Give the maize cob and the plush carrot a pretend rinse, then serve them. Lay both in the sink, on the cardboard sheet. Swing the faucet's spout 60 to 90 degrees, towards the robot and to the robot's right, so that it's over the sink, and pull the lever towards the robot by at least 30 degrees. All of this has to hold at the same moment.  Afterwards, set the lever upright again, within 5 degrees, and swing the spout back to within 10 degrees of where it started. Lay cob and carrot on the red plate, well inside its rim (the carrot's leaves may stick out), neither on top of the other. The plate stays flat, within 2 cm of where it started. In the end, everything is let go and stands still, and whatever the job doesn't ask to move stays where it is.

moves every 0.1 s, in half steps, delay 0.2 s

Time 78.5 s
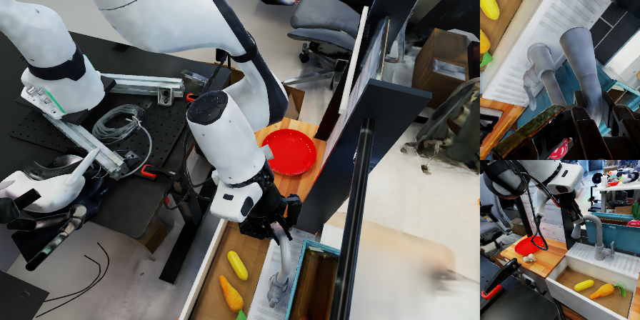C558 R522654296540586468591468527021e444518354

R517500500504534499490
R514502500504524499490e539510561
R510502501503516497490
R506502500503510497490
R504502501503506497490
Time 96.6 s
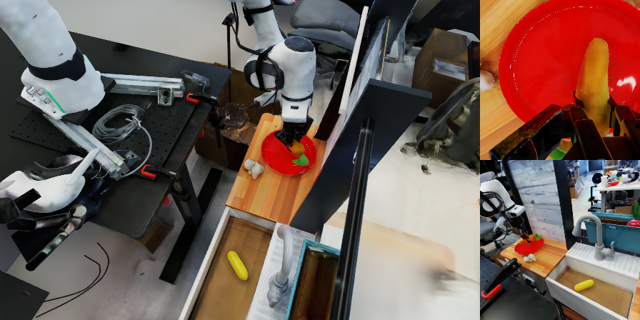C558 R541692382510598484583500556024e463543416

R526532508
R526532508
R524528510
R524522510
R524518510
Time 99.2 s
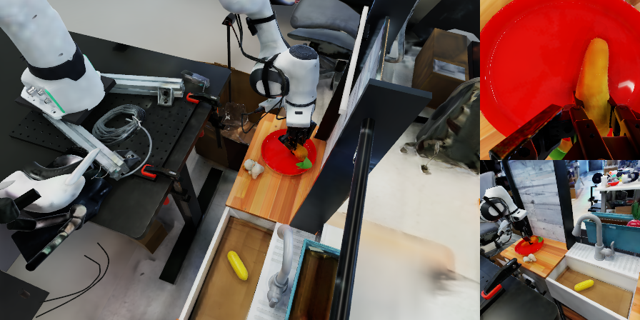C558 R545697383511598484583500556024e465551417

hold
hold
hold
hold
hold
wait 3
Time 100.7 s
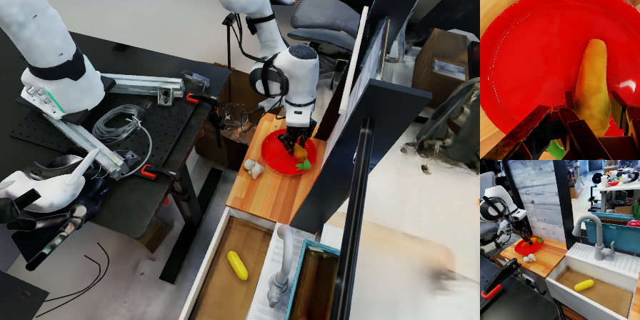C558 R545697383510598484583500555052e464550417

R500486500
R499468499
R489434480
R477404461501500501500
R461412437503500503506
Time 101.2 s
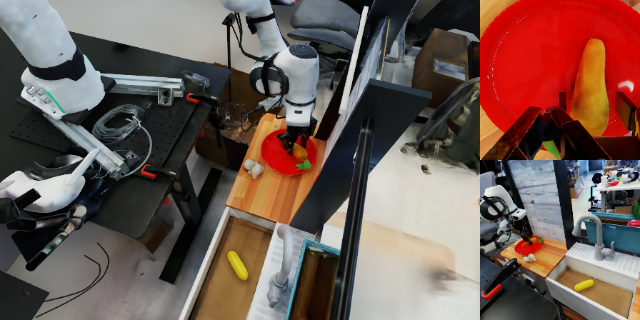C558 R545695383511598484584500555054e464548416

R449430421506498506506
R439454414509496506500
R437478410509496506500
R441494414509494503500
R449500418507494501500
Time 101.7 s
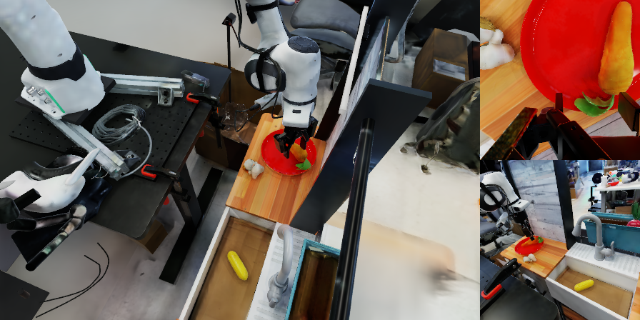C558 R538684369508599485585501553060e463537410

R468500444506494497500
R473500445506494497500
R471500441506494497500
R466502430506494497500
R476500442503494497500
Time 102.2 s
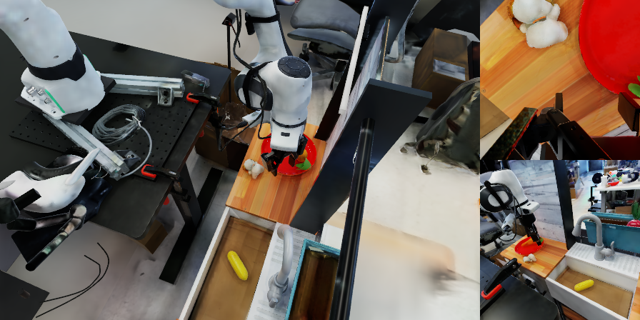C558 R529686357505599489585502553060e464534399

R474500435503496497500
R474500432503496497500e492490428
R467504425506494497500e491492418
R476502439503494497500
R473500431503494497500
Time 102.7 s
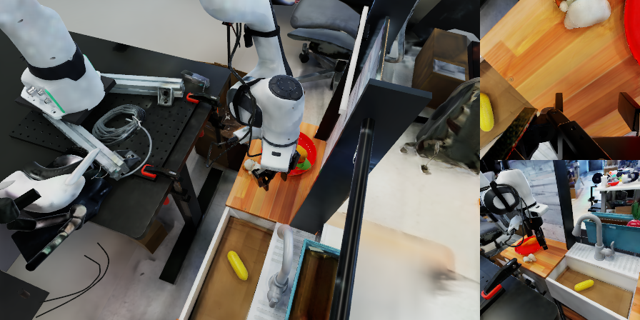C558 R521688343503600492586501552060e464533388

R473500428503494497500
R467502422503492497500
R477502438501492499500
R473502431501492499500
R471504429501492499500
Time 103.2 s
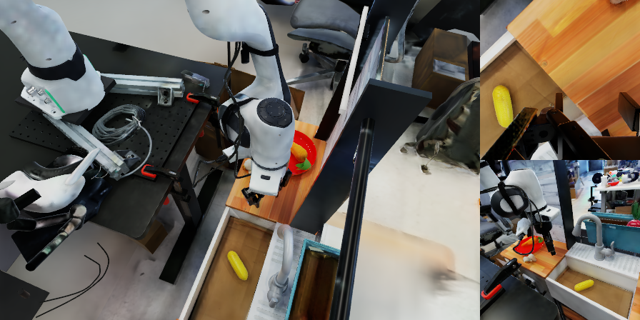C558 R514689331503600494586501551060e462533378

R466508421503492500500
R476506437503492500500
R473510431503494500500
R473514428504494501500
R470518420506492500500
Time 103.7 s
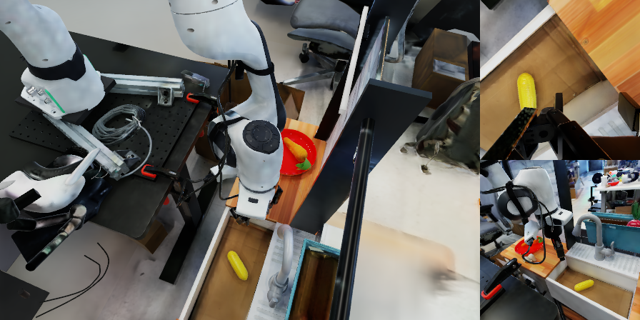C558 R508690320502600495586501551060e460533370

R481518434506492500500e481518436
R480530429504492501500
R478542425504492501500
R475552420504492501500
R484548434503492500500
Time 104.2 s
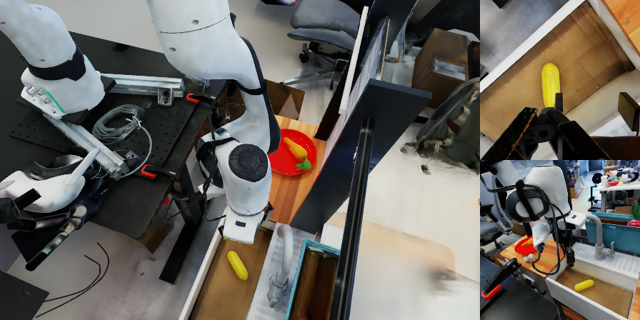C558 R501691309501600498586500551060e457535361

R491556443503492500500
R498560456501492499500
R503562463500492500500
R503560466500492500500
R504554467500492500500
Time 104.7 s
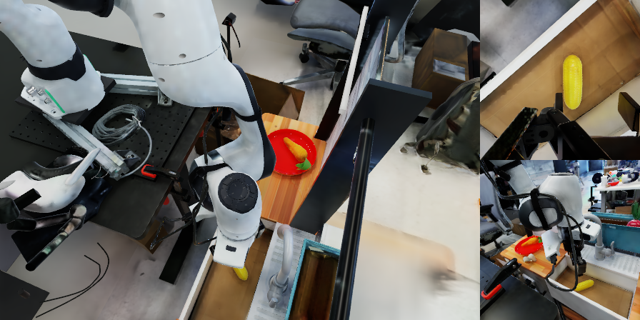C558 R496698302500600500586500551060e456541355

R505546469500492500500
R507540473500494497500
R507536476500494497500
R507534479500494497500
R507534479499492499500
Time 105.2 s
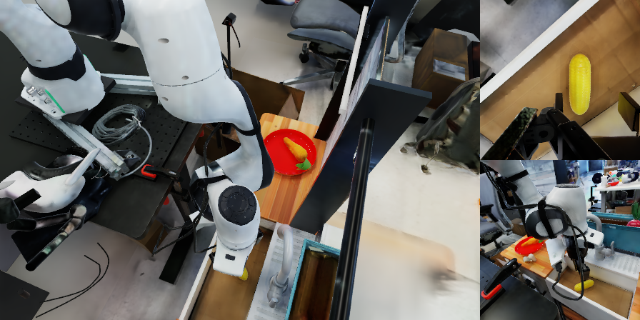C558 R495704300499600501586500551060e456547353

R508536480499492499500
R507530482499492499500
R507526482499492499500
R507520482499492499500
R507516482499492499500
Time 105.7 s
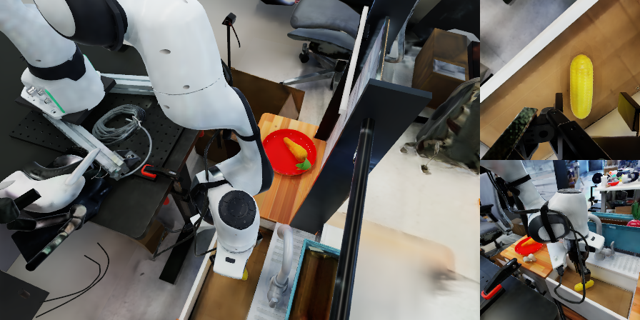C558 R495707299499600501586500551060e456549352

R507514482499494499500
R506514483499494499500
R504514484
R501512490
R503508494
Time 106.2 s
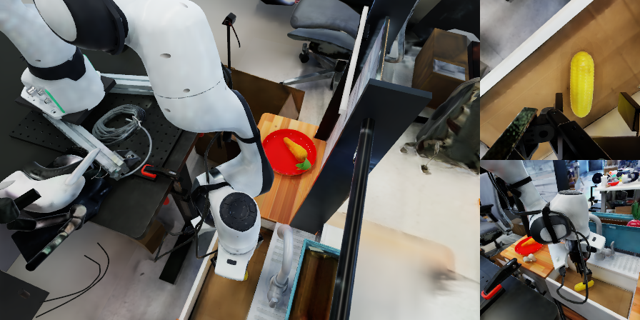C558 R496708298499600500585500552060e456551352

hold
hold
R503496503
R499496501
R499496501
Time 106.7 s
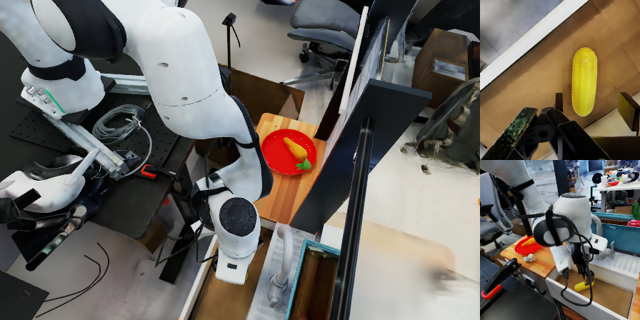C558 R497709297500600501585500553060e455553350

R496496501
R496496501
R496496501
R496496501
R496496501
R496496501
R496496501
R497496500
R497496500
R500496500
R500496500
R500496500
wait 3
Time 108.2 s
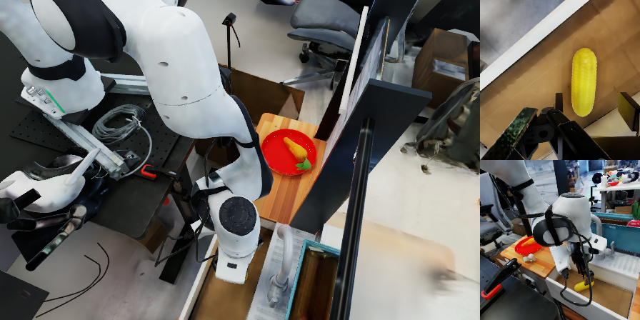C558 R497709297500600500585500553060e456553350

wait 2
R500516500
R499532501
R499550501
R501562501
R506566497
R513564496
R517556494
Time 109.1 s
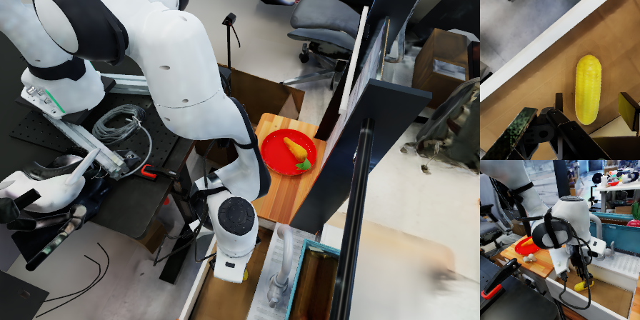C558 R494713298498600501584501554060e456555351

R517548494
R518544493
R517542494
R517542494
R516540496
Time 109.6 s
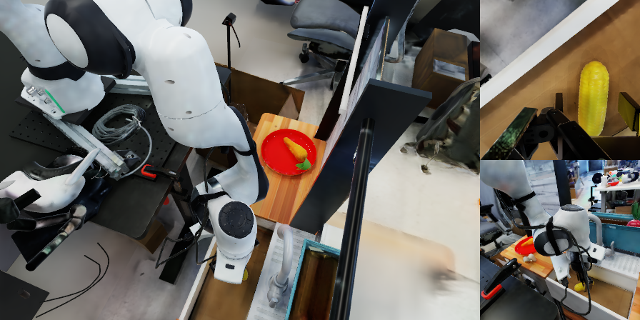C558 R494718298498600500584502554060e456560350

R516536496
R516530496501504496500
R516526496501504496492
R516522496501504496492
R516522496501504496491
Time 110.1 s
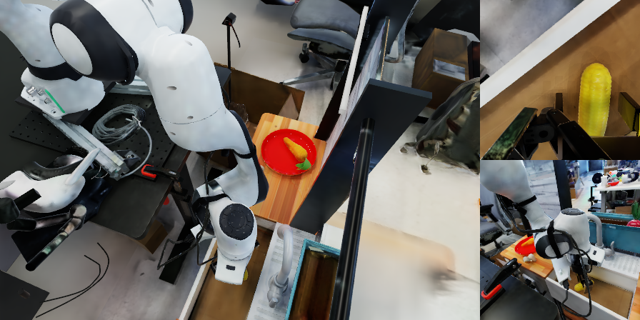C558 R494720298498600500584502555057e456563350

R513522496501504496500
R511520497501504496460
R508516497501504496460
R506508497500502497460
R504502496500502500464
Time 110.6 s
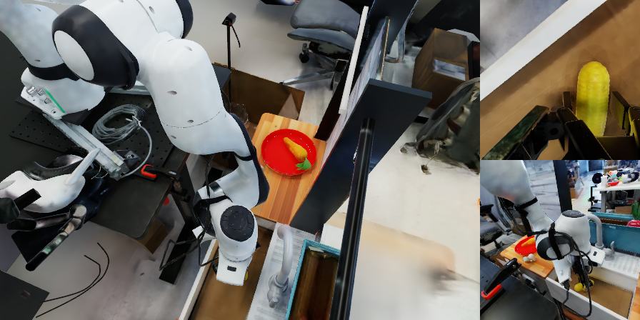C558 R496723298499600500584500553036e455565350

R503498497500500500469
R500498500500500500469
R497498503500498500469
R497498503
R497498503
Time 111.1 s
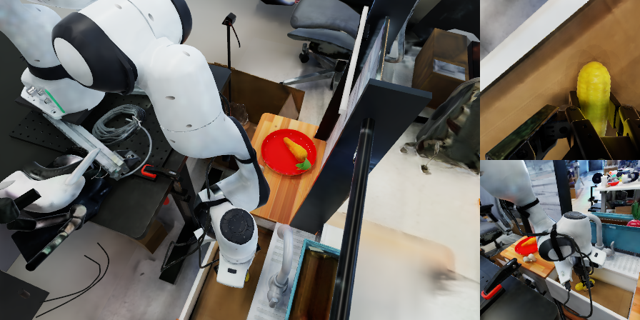C558 R497723297501600500585499553031e455566349

R497498503
R497498503
R497498503
R497498503
R497498503
R496498501
R496498501
R496498501
R496498501
R496498501
R496498501
R496496501
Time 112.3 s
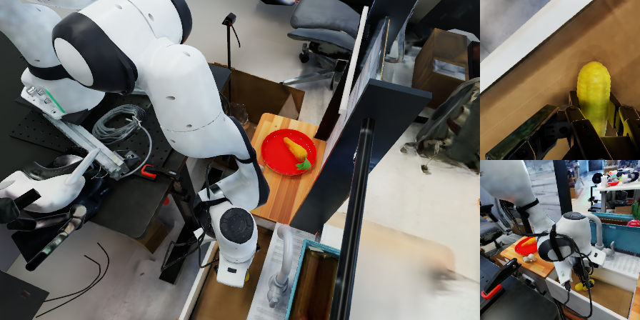C558 R496723298501600500585499553031e455566349

R497496503
R499496501
hold
hold
hold
hold
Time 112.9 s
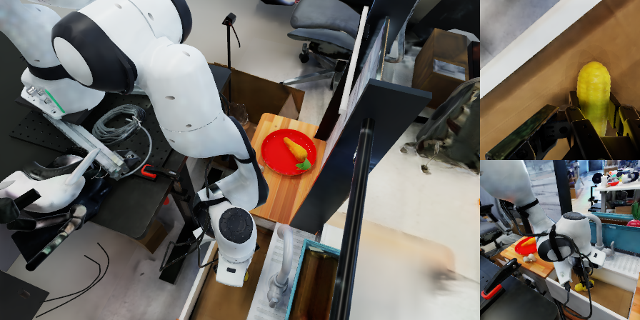C558 R496723298500600500584500553031e455564349

hold
R503480500
R501460499
R501420499
R500386500
R501356507
R500338514
R507340544
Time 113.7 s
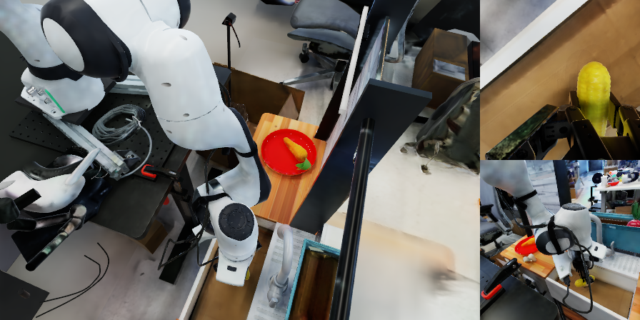C558 R497712297502600500585499553031e455555350

R516348569503500506490
R522384589501500507490
R526418596501504507490
R529444593500506508490
R516470564499508507490
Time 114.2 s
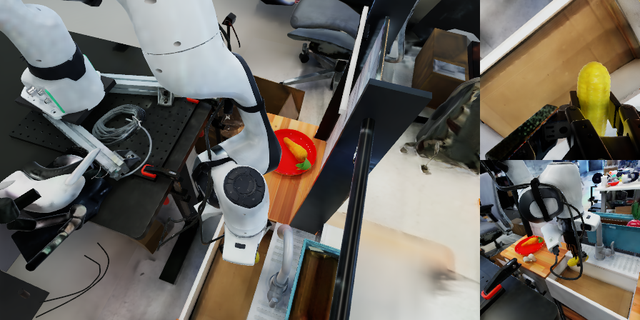C558 R504688306503600501583497556031e455534357

R520478556499508507490
R524482555499508504490
R534480565499508504490
R530482549499508504490
R533482558499508504490
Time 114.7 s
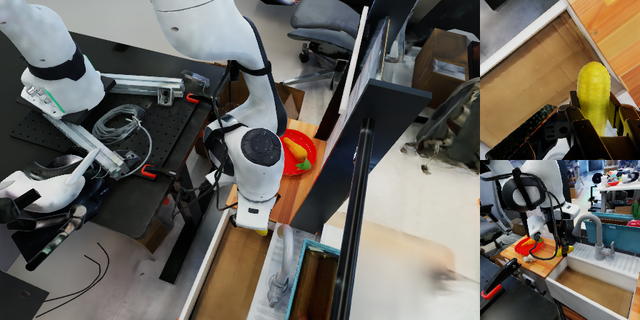C558 R509684320502600501583498556031e457528367

R534482562499508504490
R537482570499508504490
R529484554497506503490e507490541
R529486559497506503490e506490542
R529486562497508503490
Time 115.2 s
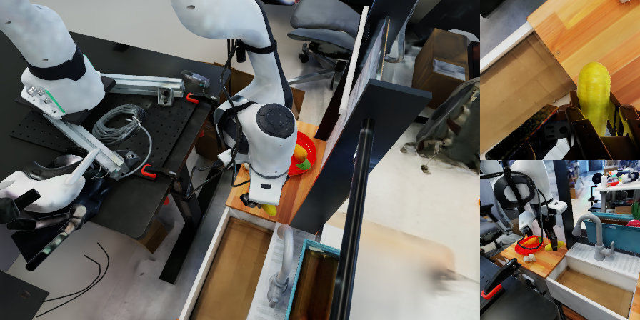C558 R515682334501600501583498556031e459527374

R534488573499508501490
R529490559499508501490
R530492566499506501490
R530492569499506501490
R532494579499508501490
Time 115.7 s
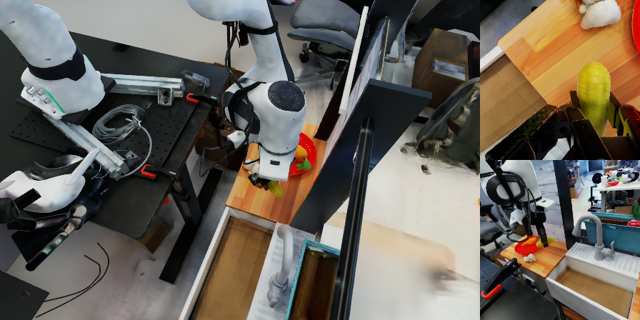C558 R520681346501600501583499556031e460525381

R526494562499508501490
R526494568499508501490
R527496569499508501490
R529496579499508501490
R526496562499508501490
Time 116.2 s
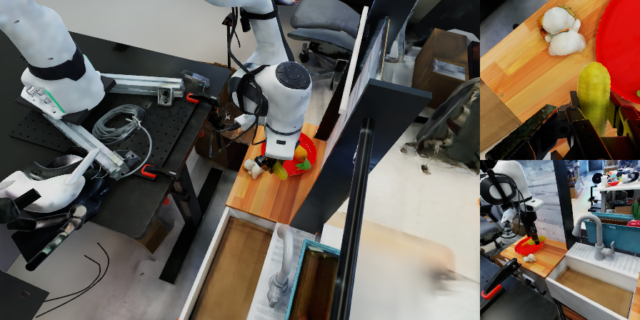C558 R524681359501600501583499556031e460525388

R527508566499506501490
R530520566499506501490
R532530570499508501490
R530530552499508501490
R529548534496508501490
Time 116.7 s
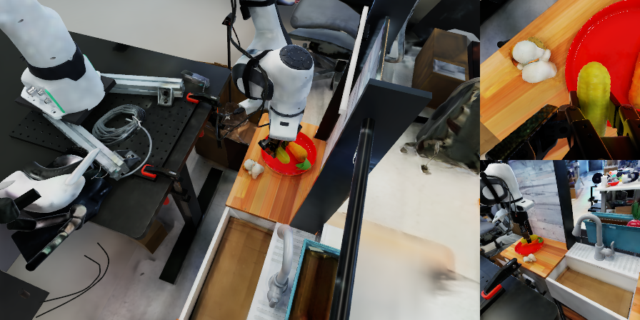C558 R527681373501600502582499556031e461526395

R527560515497508500490
R527568504497508500490
R530568501497508500490
R533562501497508497490
R533552501497508497490
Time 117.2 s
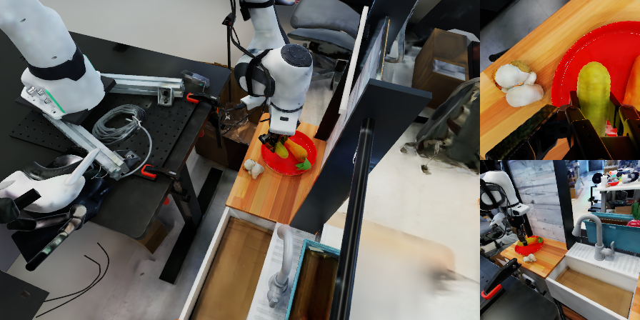C558 R526688379498600501582500557031e463530398

R533544501499508496490
R531538500499508496490
R530536498499508496490
R528536497499508496490
R527538498499508496490
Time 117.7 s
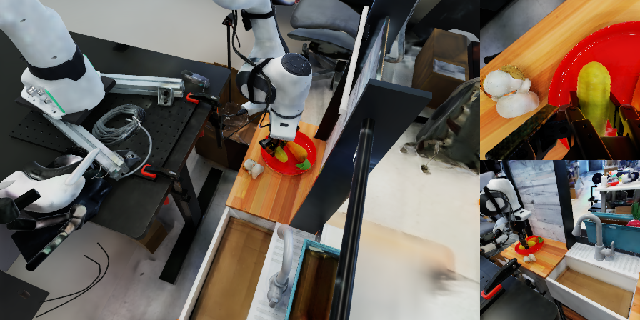C558 R527693379498600501582501557031e465536398

R527534498499510496490
R525528497499510496490
R525522497499508496490
R525518497499508496490
R527516498499508496490
